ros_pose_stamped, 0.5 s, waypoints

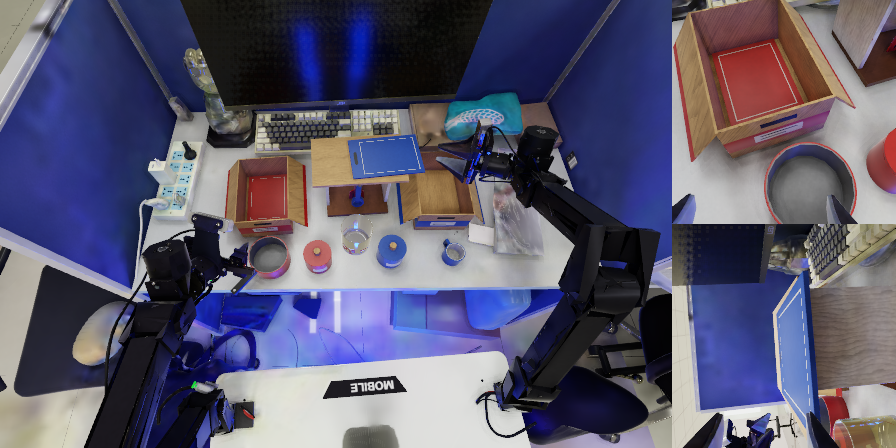R 500 -219 208, 44 89 -14, -6 -13 -99, 40. L 327 259 186, 76 -27 -59, -34 -94 0, 62. Camera 36 48 833, 44 -2 -90, -7 -100 -2
right_pose: {position: {x: 0.5004, y: -0.2186, z: 0.2076}, orientation: {x: -0.735, y: 0.172, z: -0.152, w: 0.638}}
right_gripper: {position: 0.0399}
left_pose: {position: {x: 0.3266, y: 0.2590, z: 0.1858}, orientation: {x: 0.878, y: -0.155, z: 0.446, w: 0.077}}
left_gripper: {position: 0.0618}

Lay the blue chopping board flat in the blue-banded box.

right_pose: {position: {x: 0.5215, y: -0.1843, z: 0.1743}, orientation: {x: -0.693, y: 0.148, z: -0.149, w: 0.690}}
right_gripper: {position: 0.0398}
left_pose: {position: {x: 0.3265, y: 0.2591, z: 0.1859}, orientation: {x: 0.878, y: -0.155, z: 0.446, w: 0.076}}
left_gripper: {position: 0.0616}
